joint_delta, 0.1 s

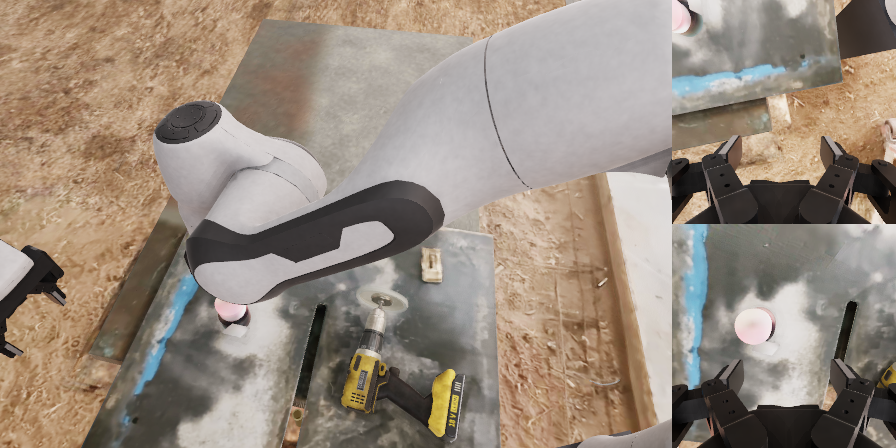R joints 40 24 16 -106 -8 129 28, 372 138 171, 1 0 -100, -23 -97 0, 76. L joints -10 -36 16 -162 12 127 75, 331 415 226, 0 0 -100, -83 55 0, 70. Camera 7 61 782, 59 -12 -80, -19 -98 0

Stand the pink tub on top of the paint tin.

done
